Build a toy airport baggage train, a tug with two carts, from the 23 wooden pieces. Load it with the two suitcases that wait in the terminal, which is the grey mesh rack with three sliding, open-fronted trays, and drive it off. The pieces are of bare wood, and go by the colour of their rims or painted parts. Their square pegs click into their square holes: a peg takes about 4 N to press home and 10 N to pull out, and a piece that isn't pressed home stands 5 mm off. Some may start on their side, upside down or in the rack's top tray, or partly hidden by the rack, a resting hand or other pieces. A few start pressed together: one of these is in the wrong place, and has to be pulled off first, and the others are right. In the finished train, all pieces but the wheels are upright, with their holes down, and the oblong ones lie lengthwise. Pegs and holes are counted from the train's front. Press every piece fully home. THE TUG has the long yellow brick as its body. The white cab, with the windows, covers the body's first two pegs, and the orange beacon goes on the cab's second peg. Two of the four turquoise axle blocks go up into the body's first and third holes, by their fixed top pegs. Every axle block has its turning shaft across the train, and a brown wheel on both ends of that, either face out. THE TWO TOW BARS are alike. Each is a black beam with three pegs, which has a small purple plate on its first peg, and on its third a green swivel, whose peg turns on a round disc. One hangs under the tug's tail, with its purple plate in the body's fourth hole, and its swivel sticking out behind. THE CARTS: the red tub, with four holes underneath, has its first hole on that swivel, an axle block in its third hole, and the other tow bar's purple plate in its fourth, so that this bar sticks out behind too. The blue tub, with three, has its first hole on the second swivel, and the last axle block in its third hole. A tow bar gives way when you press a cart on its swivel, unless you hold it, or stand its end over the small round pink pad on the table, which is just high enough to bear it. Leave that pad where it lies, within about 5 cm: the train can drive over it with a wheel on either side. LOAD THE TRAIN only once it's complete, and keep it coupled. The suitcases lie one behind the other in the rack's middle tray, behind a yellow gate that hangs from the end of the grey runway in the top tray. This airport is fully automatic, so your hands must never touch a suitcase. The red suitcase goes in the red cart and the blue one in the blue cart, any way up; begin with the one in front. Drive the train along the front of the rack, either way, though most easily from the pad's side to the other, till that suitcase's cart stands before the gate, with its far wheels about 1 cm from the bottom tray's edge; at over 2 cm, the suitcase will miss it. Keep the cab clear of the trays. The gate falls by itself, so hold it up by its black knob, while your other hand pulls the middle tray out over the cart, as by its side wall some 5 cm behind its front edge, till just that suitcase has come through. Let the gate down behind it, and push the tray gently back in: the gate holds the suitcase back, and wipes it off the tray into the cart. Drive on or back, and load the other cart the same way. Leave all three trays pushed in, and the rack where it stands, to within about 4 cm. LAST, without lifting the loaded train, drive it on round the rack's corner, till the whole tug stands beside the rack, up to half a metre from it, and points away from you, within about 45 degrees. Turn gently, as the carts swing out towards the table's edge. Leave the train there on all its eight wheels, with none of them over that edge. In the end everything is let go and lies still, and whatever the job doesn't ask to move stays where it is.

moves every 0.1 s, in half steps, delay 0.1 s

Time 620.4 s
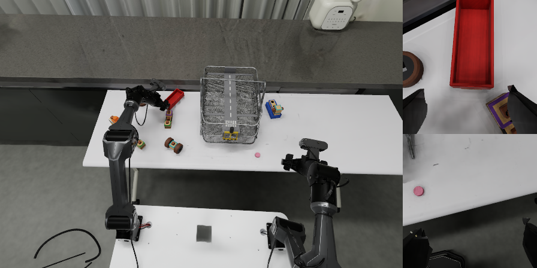C558 R587687332514584553597499476087 L447717432530583547582503442073

L522466529517502488500
L518462525515498487500
L516458521514496488500
L516454518514496488500
L515454517512494487500
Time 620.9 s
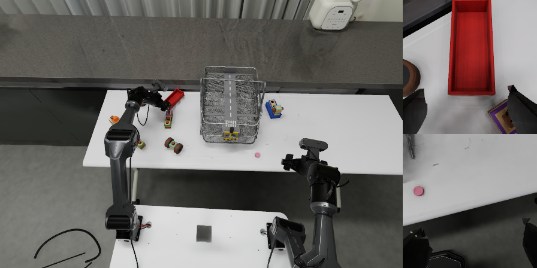C558 R587687332514584553597499476087 L449719434532581548580504440073

L513454518512494487500
L513454518512494487500
L513454518514494488500
L512454517512494487500
L512454517512494487500
L512454517512494487500
L512454517512494487500
L512454517512494487500
L512454517512494487500
L512454517512494487500
L510458515512496490500
L506462511510496493500
L503472506507498496500
L502480504
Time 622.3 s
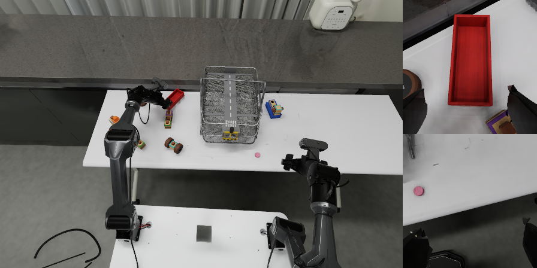C558 R587687332514584553597499476087 L450716435535578552581503441073

L500484503
L500484503
L500484503
L500484503
L500484503
L500484503
L500484503
L500484503
L500486503
L500492503
hold
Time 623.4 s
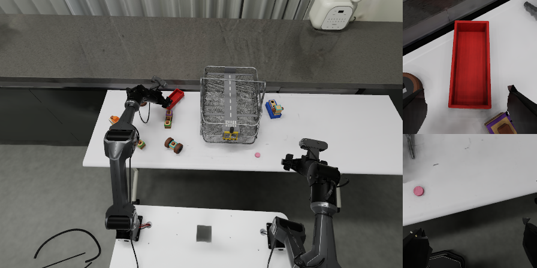C558 R587687332514584553597499476087 L450714436535577553581503442073

hold
hold
L503512503
L506524506497500500500
L509544511494500500500
L513560512492500500500
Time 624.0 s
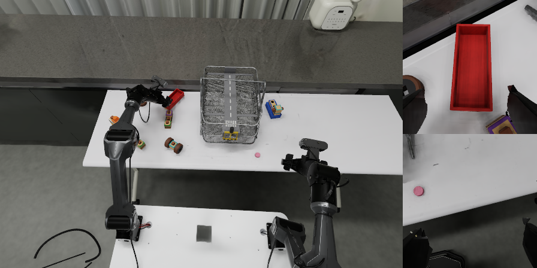C558 R587687332514584553597499476087 L451714437535576554581504442073

L513558507490502502500
L514554505490502502500
L513546507493502502500
L511542505493502502500
L510542501492502503500
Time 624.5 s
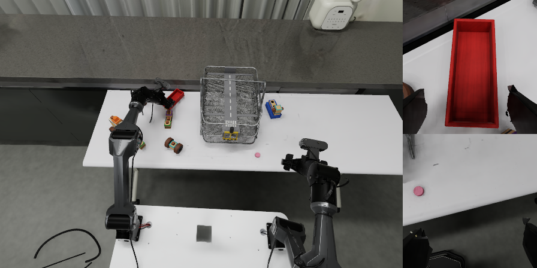C558 R587687332514584553597499476087 L453721440536577553581502442073

L508534497492502503500
L508532497493502502500
L510530498493502502500
L508530500493502502500
L510530501493502502500
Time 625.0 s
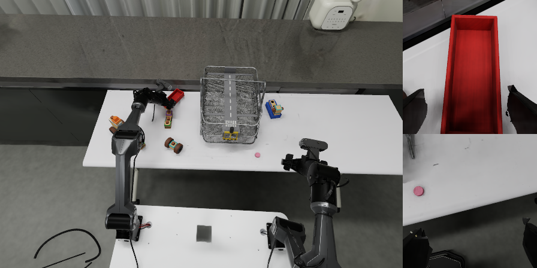C558 R587687332514584553597499476087 L454725442536577552582501442073

L508528497494502503500
L506524494494502503500
L504520493494502503500
L501518493494502503500
L501516493494502503500
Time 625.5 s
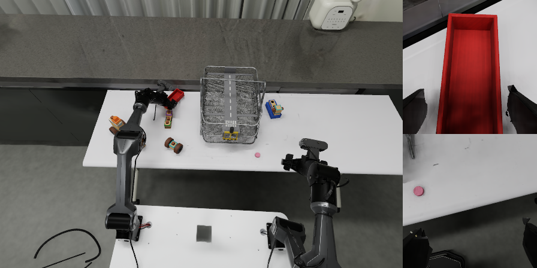C558 R587687332514584553597499476087 L455727443536577552581501442073

L501516493
L501516493494502503500
L500516492494502503500
L501516490494502503500
L501518490494502503500
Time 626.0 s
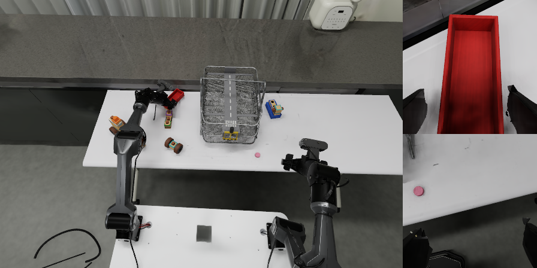C558 R587687332514584553597499476087 L455727443536578552581501442073

L501516490494502503500
L501516490494502503500
L501516490494502503500
L501516490494502503500
L501516490494502503500
L501514493
L501512493
L501508496
L500506497
L500506497
